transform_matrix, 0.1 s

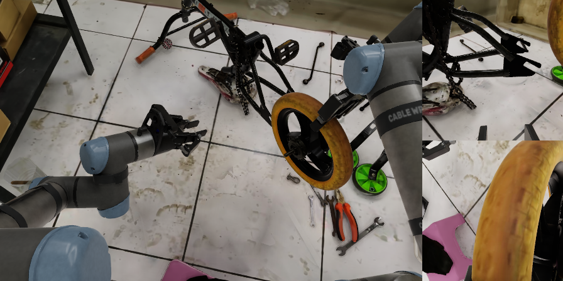R 371 -278 390, -27 48 -83, 46 -70 -55, 46. L 454 -3 227, 48 -76 -44, -83 -55 4, 35. Camera -20 0 1056, 47 -4 -88, -2 -100 3
right matrix: 0.849 0.456 -0.265 0.371 0.526 -0.699 0.485 -0.278 0.036 -0.551 -0.834 0.390; gripper: 0.046
left matrix: 0.274 -0.834 0.480 0.454 -0.344 -0.550 -0.761 -0.003 0.898 0.043 -0.438 0.227; gripper: 0.035

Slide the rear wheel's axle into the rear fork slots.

right matrix: 0.852 0.442 -0.281 0.390 0.524 -0.704 0.480 -0.294 0.015 -0.556 -0.831 0.392; gripper: 0.009
left matrix: 0.236 -0.858 0.456 0.457 -0.342 -0.513 -0.787 -0.022 0.910 0.030 -0.414 0.218
